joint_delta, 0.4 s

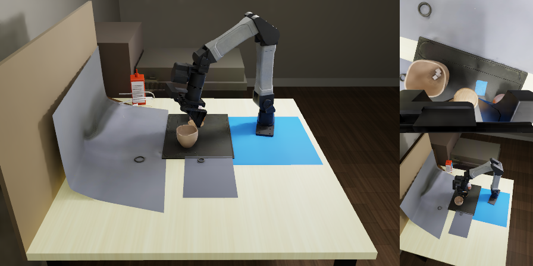R joints 27 92 61 -44 0 -2, 261 129 58, 23 11 -97, 48 -87 1, 59. Camera 1 1437 723, 16 -87 -47, -98 -19 0

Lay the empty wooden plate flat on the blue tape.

R414579525530463374494
